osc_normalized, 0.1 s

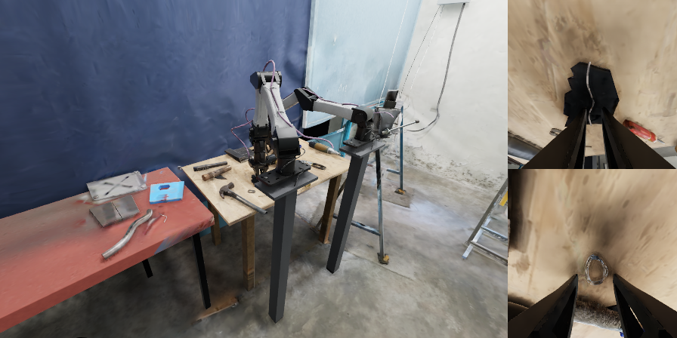R 524 -149 16, 5 5 -100, 49 -87 -2, 47. L 294 118 26, -3 2 -100, -30 -95 -1, 19. Camera -487 746 646, 69 -52 -50, -60 -80 0

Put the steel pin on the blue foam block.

[-0.001, 0.000, -0.018, 0.002, -0.009, -0.003, -0.02, 0.002, 0.001, -0.018, 0.000, 0.000, 0.000, 0.59]
